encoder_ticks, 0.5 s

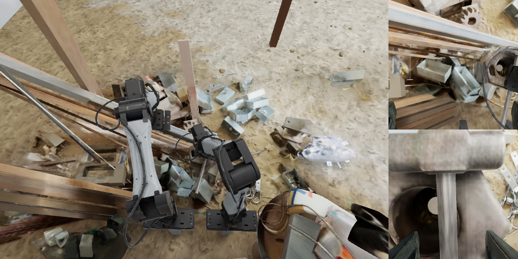R joints 25 97 47 -24 13 37, 309 -31 362, 34 -9 -94, -25 -97 0, 58. L joints 13 77 98 -83 6 12, 277 177 667, 48 0 -88, 0 -100 0, 98. Camera -170 -1 1298, 55 3 -83, 3 -100 -2
2327,3156,2583,1778,2194,2470,58,2201,2922,3164,1102,2120,2184,98

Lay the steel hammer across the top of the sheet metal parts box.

2321,3182,2578,1814,2184,2457,57,2201,2922,3164,1102,2120,2184,98
